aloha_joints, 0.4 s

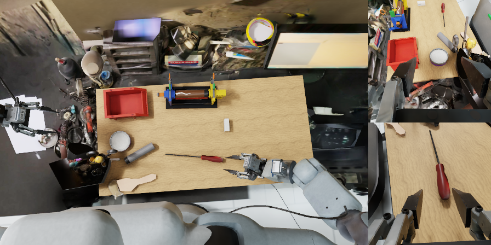R joints -107 10 13 89 35 36 -39, 179 -320 217, 19 77 -61, 96 -28 -6, 42. L joints 52 -23 -12 -93 -31 -4 86, 341 231 407, -12 -81 -57, -99 14 0, 61. Camera 145 -157 1460, 16 -1 -99, -7 -100 0
[0.914, -0.399, -0.209, -1.620, -0.546, -0.069, 1.494, 0.60, -1.862, 0.178, 0.230, 1.547, 0.605, 0.635, -0.675, 0.42]

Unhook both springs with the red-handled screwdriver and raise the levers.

[0.914, -0.399, -0.209, -1.620, -0.546, -0.069, 1.494, 0.59, -1.672, 0.370, 0.223, 1.451, 0.485, 0.645, -0.854, 0.42]
